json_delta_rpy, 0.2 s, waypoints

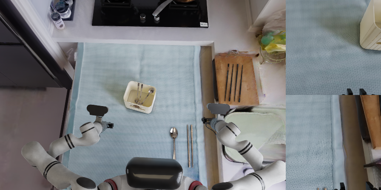R 372 -300 143, 41 0 -91, 0 -100 0, 44. L 338 242 126, 34 -5 -94, -14 -99 0, 17. Camera 37 22 1385, 35 2 -94, 3 -100 -1

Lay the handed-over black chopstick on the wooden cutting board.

{"right": {"position": {"x": -0.9, "y": 0.8, "z": -0.1}, "rotation": {"roll": -0.4, "pitch": 0.3, "yaw": 0.2}, "grip": 0.72}, "left": {"position": {"x": 0.1, "y": 0.1, "z": 0.0}, "grip": 0.27}}
